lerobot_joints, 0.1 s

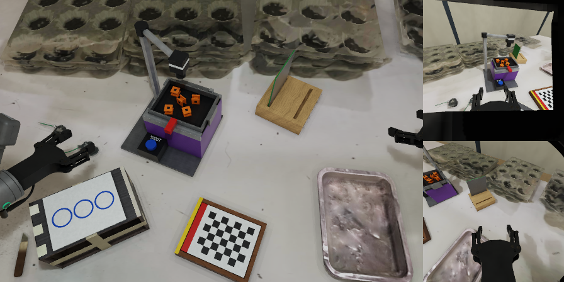R joints 1 52 27 -104 13 54 60, 476 -403 208, 74 34 -58, 47 -88 8, 72. L joints 19 51 -28 -118 -53 40 -30, 454 288 200, 77 -54 -34, -55 -83 8, 61. Camera 125 21 752, 51 -1 -86, -3 -100 0
{"right_j1.pos": 1.3, "right_j2.pos": 51.8, "right_j3.pos": 26.9, "right_j4.pos": -104.4, "right_j5.pos": 13.3, "right_j6.pos": 53.9, "right_j7.pos": 60.5, "right_grip.pos": 100, "left_j1.pos": 18.7, "left_j2.pos": 51.4, "left_j3.pos": -28.2, "left_j4.pos": -118.4, "left_j5.pos": -53.2, "left_j6.pos": 40.0, "left_j7.pos": -29.6, "left_grip.pos": 84}

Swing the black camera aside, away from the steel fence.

{"right_j1.pos": 5.8, "right_j2.pos": 52.6, "right_j3.pos": 17.3, "right_j4.pos": -108.2, "right_j5.pos": 12.5, "right_j6.pos": 49.2, "right_j7.pos": 59.5, "right_grip.pos": 100, "left_j1.pos": 6.0, "left_j2.pos": 46.5, "left_j3.pos": -11.2, "left_j4.pos": -120.5, "left_j5.pos": -52.8, "left_j6.pos": 38.5, "left_j7.pos": -15.0, "left_grip.pos": 69}
